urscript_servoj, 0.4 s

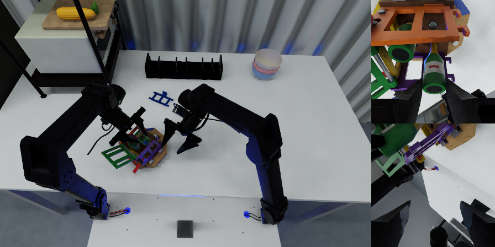R joints 42 120 105 -79 -55 30, 190 56 160, -58 58 -58, -6 -74 -67, 69. L joints -9 84 70 -74 33 -56, 231 171 154, -11 -53 -84, 72 -62 31, 32. Camera -171 4 853, 56 1 -83, 2 -100 1
servoj([0.7414, 2.1011, 1.8331, -1.3770, -0.9685, 0.5236]) # right
rq_move(54) # right
servoj([-0.1637, 1.4614, 1.2240, -1.2927, 0.5824, -0.9689]) # left
rq_move(163) # left

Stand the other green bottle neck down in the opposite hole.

servoj([0.7410, 2.1017, 1.8335, -1.3779, -0.9690, 0.5234]) # right
rq_move(52) # right
servoj([-0.1734, 1.4555, 1.2178, -1.2913, 0.5824, -0.9809]) # left
rq_move(255) # left
